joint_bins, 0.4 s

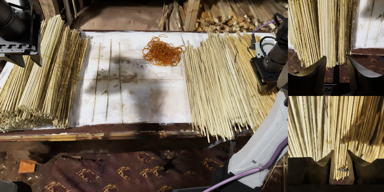R joints -35 110 84 -46 2 -38, 316 -483 78, 23 -20 -95, 2 -98 21, 23. L joints -1 87 88 -64 0 0, 328 226 215, 44 0 -90, 0 -100 -1, 39. Camera -75 -4 571, 61 -11 -79, -10 -99 6

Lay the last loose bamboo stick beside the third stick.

128 128 128 128 128 128 71 128 128 128 128 128 128 119
